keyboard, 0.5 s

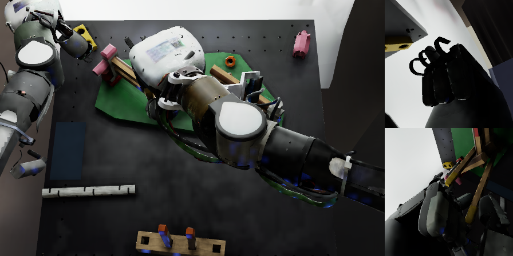R -87 710 339, -70 71 -13, 33 15 -93, 9, tips 41 87 63, 42 52 68, 23 74 2, 36 73 -13, 47 71 -29. L -255 814 524, 48 77 42, -63 -2 77, 67, tips 33 -119 79, 30 -26 83, 25 -73 17, 41 -70 5, 56 -67 -8. Camera 854, -3 93 37, 100 3 0

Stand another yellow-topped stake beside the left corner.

R> x9 L> d10 f6 w4 i1 q3 l7 z6
